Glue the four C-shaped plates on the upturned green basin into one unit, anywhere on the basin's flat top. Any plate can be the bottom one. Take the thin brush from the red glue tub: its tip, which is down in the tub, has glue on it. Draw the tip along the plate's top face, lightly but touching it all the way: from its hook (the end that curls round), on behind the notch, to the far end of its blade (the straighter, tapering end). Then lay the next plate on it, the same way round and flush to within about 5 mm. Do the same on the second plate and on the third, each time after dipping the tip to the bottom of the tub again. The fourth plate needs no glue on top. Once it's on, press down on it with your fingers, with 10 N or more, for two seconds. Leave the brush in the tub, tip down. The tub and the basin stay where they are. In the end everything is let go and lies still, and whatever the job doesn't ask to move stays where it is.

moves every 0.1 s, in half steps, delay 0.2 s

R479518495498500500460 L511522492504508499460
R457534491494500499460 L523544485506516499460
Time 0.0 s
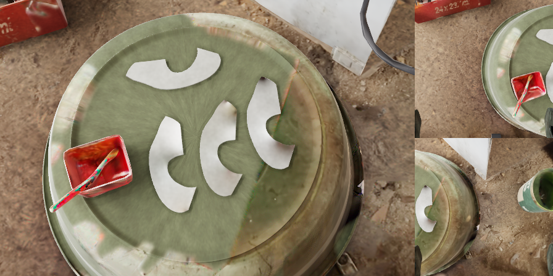C570 R571637325503585553600494504098 L422632312498588547600499505098

R426560484490500498461 L541578472512530498460
R408572482488502496478 L554596464519542497469
R394592482483506495490 L570616456521552495481
R391606485479510495500 L573624457521558493500
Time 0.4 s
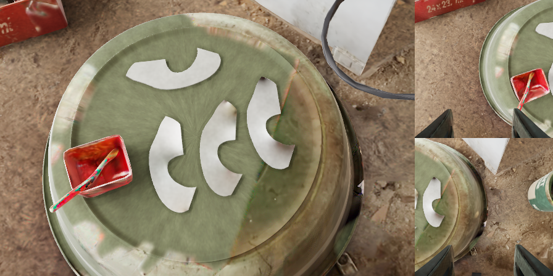C570 R558647323499588548599495512038 L426646309503586550600499496033

R391608487479514493500 L577630457521560493500
R391610485479516493500 L577628459521562493500
R389606485483514493500 L577624461521562493500
R389604483485514494500 L576622465523560493500
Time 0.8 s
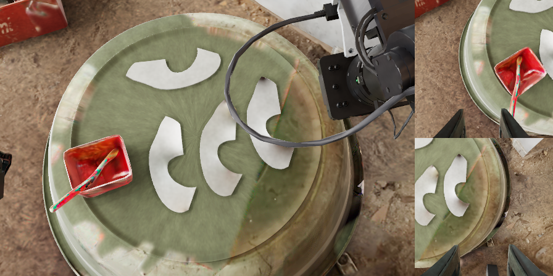C570 R537665320500594535598494517038 L435670302519581555595498469029

R381596486484512498500 L556590478517544495500
R372588490484510502500 L537560485507528495500
R372588490484510502500 L520524501509516497500
R366586489485508504500 L514514502507510497500
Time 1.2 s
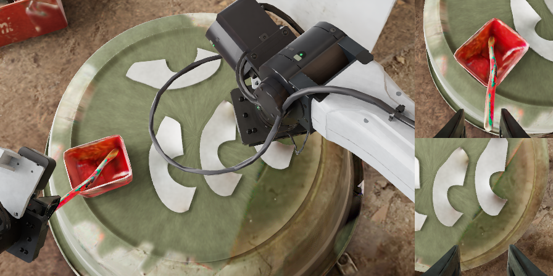C570 R516683316503597525598492519038 L443688297532577555587500450029

R362588487483506503500 L512506504507508497500
R361592485481504503500 L510500504507508497500
R368594488483504503500 L510498504505506497500
R377594487483504505500 L510496504505506497500
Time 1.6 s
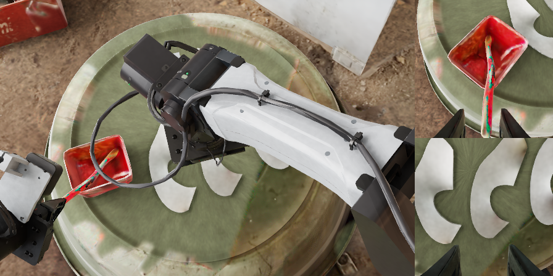C570 R494699314506599515598491520038 L443690297533576556586501448029

R425576488488504502500 L508498503505506497500
R465560491492504501500 L508498501503504496500
R484528498497504504500 L510498502503506496500
R483512503501504506500 L508498501
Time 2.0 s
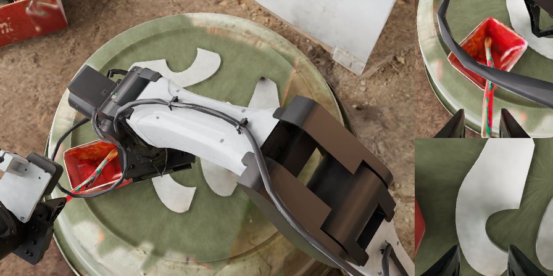C570 R482714312507599508597492521038 L443690298534575557585501448029

R490508500 L504498501
R494508497
R497508495
R497508495
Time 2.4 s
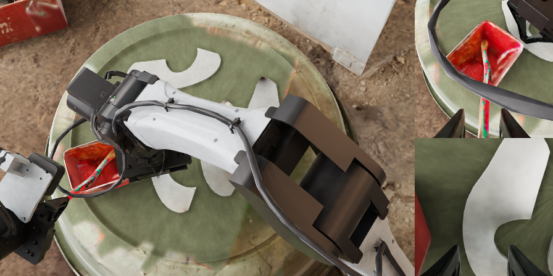C570 R480715313504599509598494520038 L444690298536574557584500446029

R497508495
R497508495
R497508495
R499506496
